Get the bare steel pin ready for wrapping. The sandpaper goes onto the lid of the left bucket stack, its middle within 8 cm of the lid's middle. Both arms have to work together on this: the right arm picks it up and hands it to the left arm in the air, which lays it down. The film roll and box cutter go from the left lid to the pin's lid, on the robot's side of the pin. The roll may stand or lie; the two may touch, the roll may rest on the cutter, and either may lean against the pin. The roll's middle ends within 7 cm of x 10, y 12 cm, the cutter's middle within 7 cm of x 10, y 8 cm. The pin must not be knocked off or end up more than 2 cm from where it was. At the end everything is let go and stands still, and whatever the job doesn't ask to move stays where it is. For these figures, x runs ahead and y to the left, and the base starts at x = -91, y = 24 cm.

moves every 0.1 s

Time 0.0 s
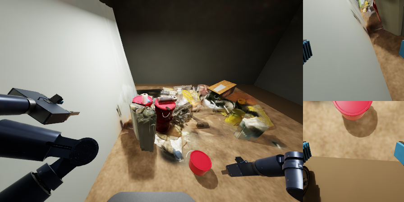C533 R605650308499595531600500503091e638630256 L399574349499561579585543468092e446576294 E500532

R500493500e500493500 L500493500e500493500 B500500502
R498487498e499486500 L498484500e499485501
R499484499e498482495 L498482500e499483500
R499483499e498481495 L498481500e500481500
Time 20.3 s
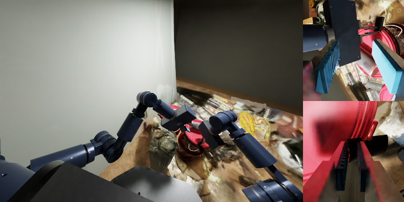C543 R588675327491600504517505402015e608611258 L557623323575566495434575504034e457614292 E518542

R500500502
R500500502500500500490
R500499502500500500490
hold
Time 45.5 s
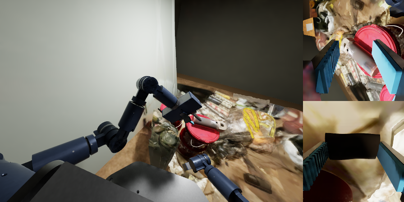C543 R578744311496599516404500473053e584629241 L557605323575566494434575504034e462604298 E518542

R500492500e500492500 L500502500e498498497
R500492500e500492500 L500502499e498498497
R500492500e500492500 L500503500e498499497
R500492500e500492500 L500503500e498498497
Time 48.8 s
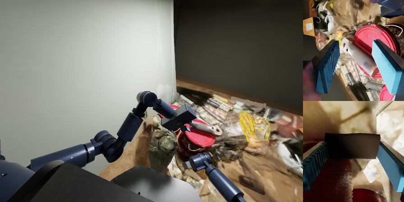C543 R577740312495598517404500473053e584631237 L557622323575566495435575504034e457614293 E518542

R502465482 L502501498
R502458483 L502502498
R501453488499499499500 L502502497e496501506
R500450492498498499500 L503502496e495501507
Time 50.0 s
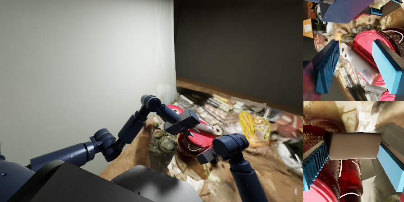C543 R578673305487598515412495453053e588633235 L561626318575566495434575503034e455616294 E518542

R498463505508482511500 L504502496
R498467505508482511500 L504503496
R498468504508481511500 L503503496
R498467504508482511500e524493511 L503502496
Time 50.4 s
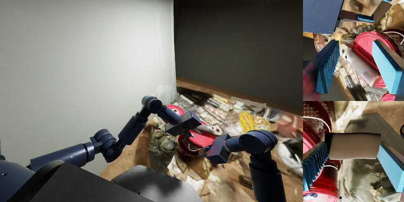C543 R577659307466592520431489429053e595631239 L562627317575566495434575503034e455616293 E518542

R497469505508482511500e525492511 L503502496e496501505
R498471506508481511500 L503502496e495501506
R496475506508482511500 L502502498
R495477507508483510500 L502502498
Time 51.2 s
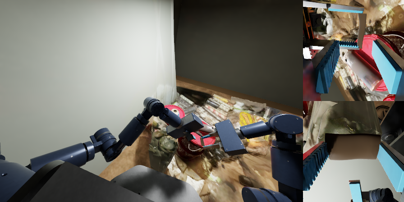C543 R573639313430571510482496402053e610621249 L564628315575566495434575503034e455616294 E518542

R497484506505487508500 L502501498e496500506
R497487505504491506500 L501501498e495500507
R498493503502495503500
R500498501
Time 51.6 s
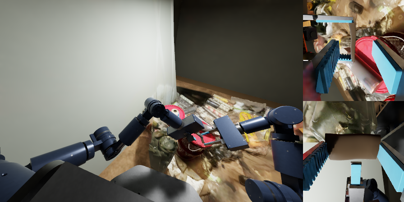C543 R572635314425565504494500400053e613616253 L565629314575566495434575503034e454616295 E518542

hold
hold
hold
L509506502
L518512504
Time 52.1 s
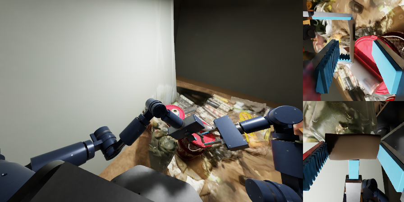C543 R572635314424565504494500400053e613616253 L567631315575566495434575502034e455616295 E518542

L516510502
L513508500
L512508500
L510508500
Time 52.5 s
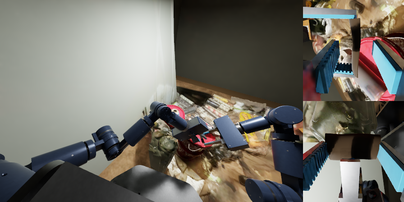C543 R572635314424565504494500400053e613616253 L573636315575566495434575502034e457614294 E518542

L506504499
Le498499504
L500500500500500500495e497500505
L499500501501500500495
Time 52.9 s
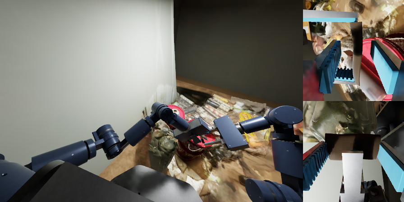C543 R572635314424565504494500400053e613616253 L574636314575566495434575503030e457613295 E518542

L500499500500500500490
L500499500500500500490
L500500500500500500490
L500500500500500500490
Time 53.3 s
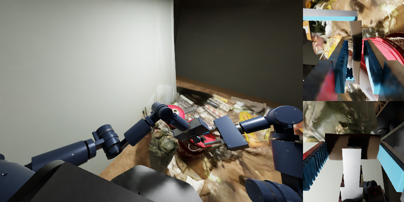C543 R572635314424565504494500400053e613616253 L574636314575566495434575503015e457613295 E518542

L500499500500500500492
L500499500500500500493
L500500500500500500495
L500500500500500500495
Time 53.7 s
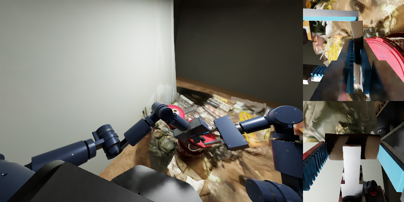C543 R572635314424565504494500400053e613616253 L574636314575566495434575503005e457613295 E518542

L500499500500500500495
hold
hold
hold
L500500500500500500505
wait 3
R500500500500500500521
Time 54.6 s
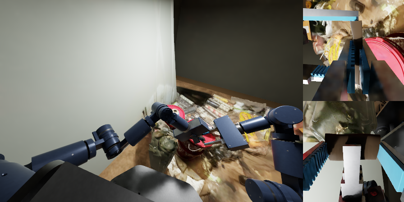C543 R572635314424565504494500400059e613616253 L574636314575566495434575503005e457613295 E518542

R500500500500501500521
R500499500500500500507
hold
hold
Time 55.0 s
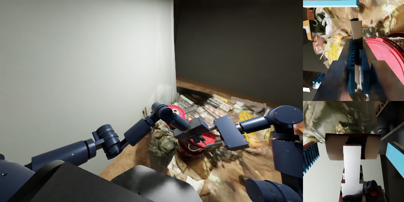C543 R572635314424565504494500400074e614615253 L574636314575566495434575503005e457613295 E518542

hold
R511491499 L491492501
R522482498501500499500 L482485502
R527487494506496492500 L478484511500498500500
R527495490509492486500 L476484519500496500500
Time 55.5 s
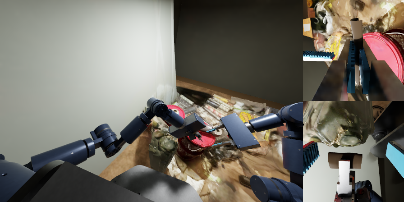C543 R581630312429570505499506400074e618613254 L567630318575566497434575502005e454614298 E518542

R523504488510490483500e519495493 L477489532500494500500
R519510487512489481500e519500488 L479493543500492500500
R518512486512490481500 L480495547500491501500
R517513486512490481500 L481496547500491501500
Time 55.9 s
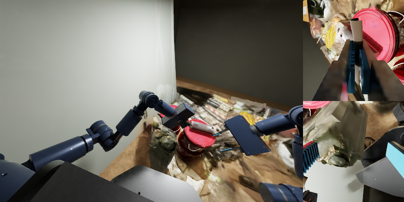C543 R589634307451587510519522404074e625613250 L558627336575566505434575494005e449614304 E518542

R517513487512489480500 L481496548500491500500
R517513487512489480500e519503482 L481495548500491500500
R517512486512489481500e523503479 L480495548500490501500
R519512486511489481500 L481495548500490500500
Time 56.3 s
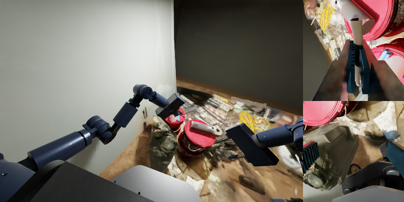C543 R597639301477595520543529414074e631616242 L550626356572567515435574484005e446610311 E518542

R518512487512490481500 L481495548501491500500
R517512487512490481500 L481495547500491501500
R517512487511490481500e519503473 L483495543500492500500e499488510
R516511487511490482500e520501471 L484495540501493500500e499489508
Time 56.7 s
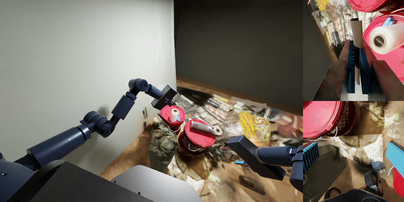C543 R604644295501593536564527428074e637618231 L542624376569568525437574476005e444606316 E518542

R513508490508492487500 L488497530500494500500
R509506493505495491500 L492497521500496500500
R505502497503498495500 L496498510
L499499503
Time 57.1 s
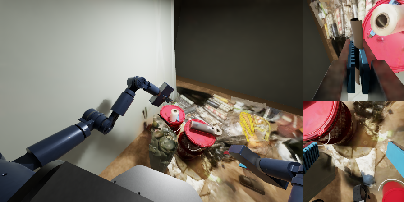C543 R607646293509590542571524434074e640619225 L540624384568568528438574473005e443603319 E518542

hold
hold
hold
L495499504500499500500 B497501495
L489499508500497500500 B494502489
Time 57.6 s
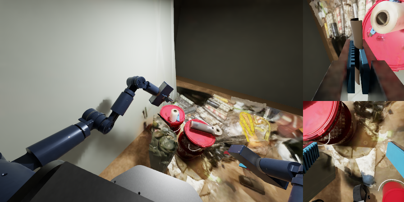C543 R607646293509590542571524434074e640619224 L538623385568567529439574472005e443603319 E518542

L487500510500497500500 B491503484
L488500510500498500500 B489504483
L488500509500497500500 B489504480
L488500509500497500500 B489504479
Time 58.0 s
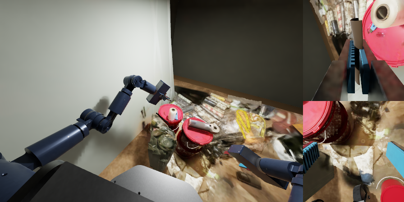C543 R607646293509590542571524434074e640619225 L533623390567567533440574470005e440604320 E518542

L488501509500498500500 B489505479
L487500509500497500500 B488505479
L487500509500497500500 B488505479
L488500509500498500500 B488505479
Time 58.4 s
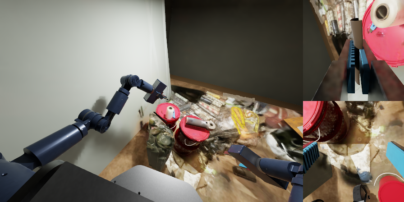C543 R607646293509590542571524434074e640619225 L528623394565567535441574468005e437605321 E518542

L487500508499497500500 B488505479
L487500508500497500500 B488505479
L487500508500498500500 B488505479
L487500509500497500500 B489505479
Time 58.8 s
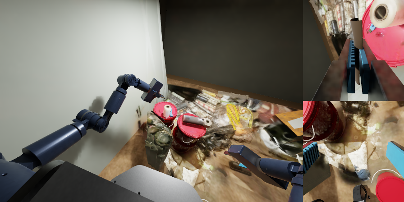C543 R607646293509590542571524434074e640619225 L523623397564567537442574466005e435606322 E518542

L487499509500497500500 B489505479
L487500508500498500500 B489505478
L487500508500497500500 B488505478
L486500507500497500500 B488505478
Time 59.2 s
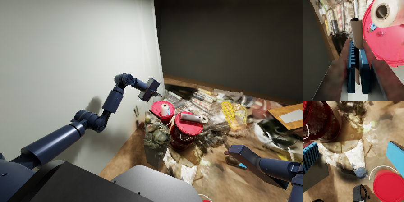C543 R607646293509590542571524434074e640619225 L517623401562567540444574463005e432606322 E518542

L486500507500498500500 B488505479
L487500507500497500500e499501499 B488505479
L487500507500497500500e500501499 B488505479
L486501507499498500500 B488505479
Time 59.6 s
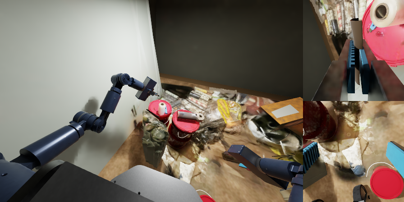C543 R607646293509590542571524434074e640619225 L511623404561567543446574461005e430607322 E518542

L486500507499497500500 B488505479
L487500507 B488505479
L486500507500498500500 B488505479
L486499507500497500500 B488505479
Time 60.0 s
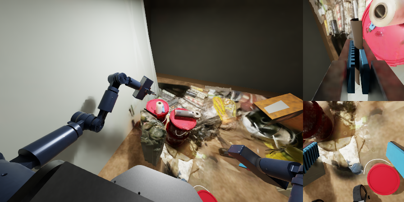C543 R607646293509590542571524434074e640619225 L505623407559567545447574459005e428608323 E518542

L486500506500497500500 B488505479
L486500506500497500500 B488505479
L486500506500497500500 B488505479
L486500506 B489505478
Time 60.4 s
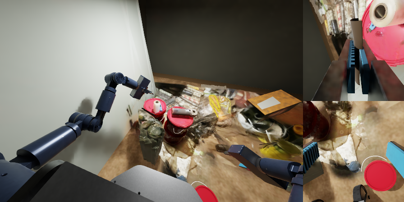C543 R607646293509590542571524434074e640619225 L499623410557567547449574457005e425609324 E518542

L486500506500497500500 B489505478
L485500506500497500500 B489505478
L486500506500498500500 B488505479
L486500506500497500500 B488505479
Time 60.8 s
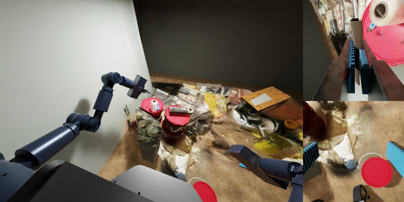C543 R607646293509590542571524434074e640619225 L493623413555567549450574455005e422609324 E518542

L485500505500497500500 B488505479
L485500505500497500500 B488505479
L485500505 B488505479
L486500505500498500500 B488505479
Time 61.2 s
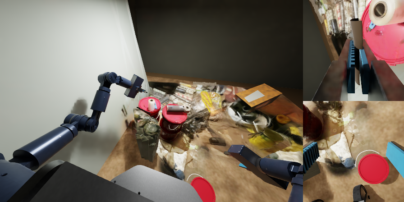C543 R607646293509590542571524434074e640619225 L486623415553567552452574453005e419610324 E518542

L485500505500497500500e499501498 B488505479
L485500505500497500500e499501498 B488505479
L482500502500497500500 B492502479
L479500498500497500500 B495500479
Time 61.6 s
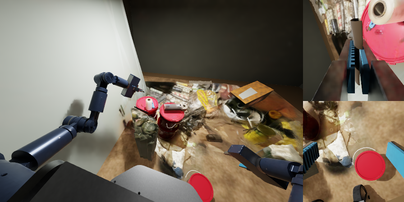C543 R607646293509590542571524434074e640619225 L479623417551567554454574451005e417612323 E518542

L477501497499497500500 B499498478
L477501497499497500500 B501496479
L477500497 B502495479
L478500496500498500500 B503494479
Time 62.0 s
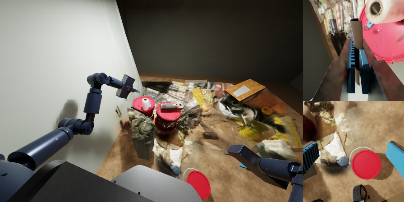C543 R607646293509590542571524434074e640619225 L469623415549567555456574449005e412614322 E518542

L478500496500497500500 B503494479
L477501496500497500500 B504493478
L477501496500497500500 B504493478
L478501496500497500500 B505493478
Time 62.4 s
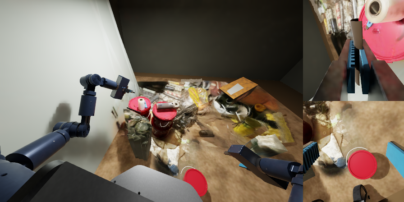C543 R607646293509590542571524434074e640619225 L461623414547567557458574448005e407617320 E518542

L478500496 B505494479
L478500495500498500500 B505494479
L478500495500497500500e494505494 B505494479
L477501495500497501500e495505494 B505494479
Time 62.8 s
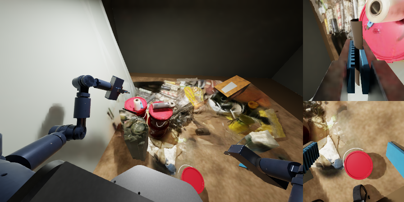C543 R607646293509590542571524434074e640619225 L450623412544567560461574446005e402619318 E518542

L478501494499497500500 B505494479
L478500494499497500500 B505494478
L478500494500497500500 B505494479
L478500494 B505493479
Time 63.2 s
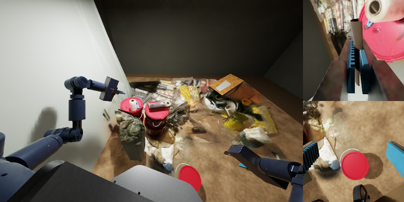C543 R607646293509590542571524434074e640619225 L440623410542567561463574444005e397621316 E518542

L478501494500498500500 B505493479
L478500494500497500500 B505493479
L478500493500497500500 B505494479
L478501493500497500500 B505494479
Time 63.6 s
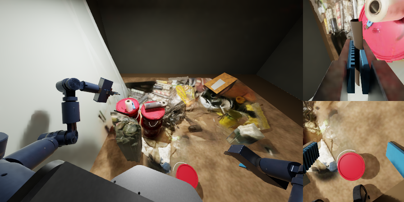C543 R607646293509590542571524434074e640619225 L430623407539567563465574443005e392622313 E518542

L479501493500497500500 B505494478
L479500493499497500500 B505494478
L479500492 B504494478
L478500492500498500500 B504494479
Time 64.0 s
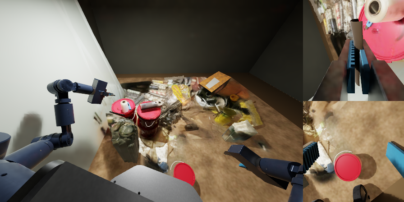C543 R607646293509590542571524434074e640619225 L421623404537567564467574441005e387623310 E518542

L478501492500497500500e494504492 B505494479
L479501492500497500500e495504492 B505494479
L479500492500497500500 B505494479
L479500491500497500500 B505494479
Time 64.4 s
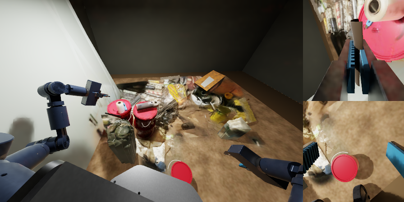C543 R607646293509590542571524434074e640619225 L413623401535567565470574440005e384625307 E518542

L479500491 B505494479
L479501491500498500500 B505494479
L479500490500497500500 B505494479
L480500490499497500500 B505494479
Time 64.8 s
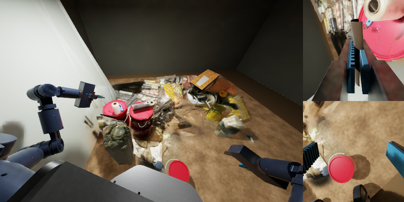C543 R607646293509590542571524434074e640619225 L403623397532567567472574439005e378626302 E518542

L480500490500497500500 B505494479
L480500490500497500500 B505494478
L480501490500497500500 B505494479
L480500490 B505494478
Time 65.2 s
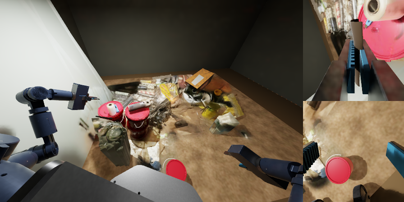C543 R607646293509590542571524434074e640619225 L394623392529567568475574438005e374626298 E518542

L480500489499498500500e495501493 B505494479
L480500489499497500500e497501493 B505494479
L489500494 B504495484
L497501499 B503497490
